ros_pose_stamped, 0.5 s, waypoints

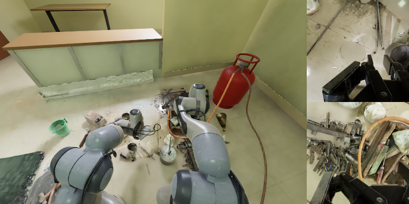R 440 -370 364, 4 -5 -100, 94 35 2, 88. L 443 9 150, -2 -5 -100, -63 78 -2, 28. Camera -85 -66 1115, 70 -4 -71, -7 -100 -1
right_pose: {position: {x: 0.4395, y: -0.3701, z: 0.3639}, orientation: {x: 0.570, y: 0.821, z: -0.011, w: 0.032}}
right_gripper: {position: 0.0879}
left_pose: {position: {x: 0.4435, y: 0.0088, z: 0.1497}, orientation: {x: 0.332, y: -0.943, z: 0.019, w: 0.018}}
left_gripper: {position: 0.0276}

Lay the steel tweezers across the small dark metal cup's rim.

right_pose: {position: {x: 0.4395, y: -0.3701, z: 0.3638}, orientation: {x: 0.570, y: 0.821, z: -0.011, w: 0.032}}
right_gripper: {position: 0.0880}
left_pose: {position: {x: 0.3605, y: -0.0368, z: 0.0461}, orientation: {x: 0.379, y: -0.926, z: -0.002, w: 0.000}}
left_gripper: {position: 0.0278}
